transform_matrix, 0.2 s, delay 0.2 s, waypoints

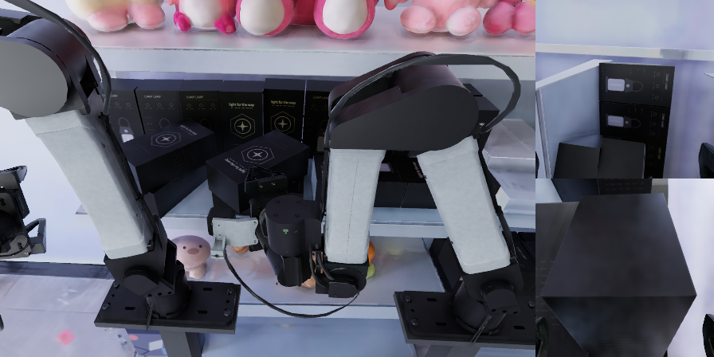R 175 110 100, 92 38 -3, 3 1 100, 97. L 114 486 123, 96 17 -21, 20 5 98, 98. Camera -315 60 499, 80 4 -59, 6 -100 0
right matrix: -0.379 0.035 0.925 0.175 0.925 0.005 0.379 0.110 0.009 0.999 -0.034 0.100; gripper: 0.097
left matrix: -0.175 0.204 0.963 0.114 0.984 0.049 0.169 0.486 -0.012 0.978 -0.210 0.123; gripper: 0.098

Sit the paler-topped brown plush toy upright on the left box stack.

right matrix: -0.388 0.032 0.921 0.193 0.921 0.056 0.386 0.124 -0.039 0.998 -0.051 0.089; gripper: 0.050
left matrix: -0.172 0.211 0.962 0.114 0.985 0.039 0.167 0.487 -0.002 0.977 -0.215 0.123
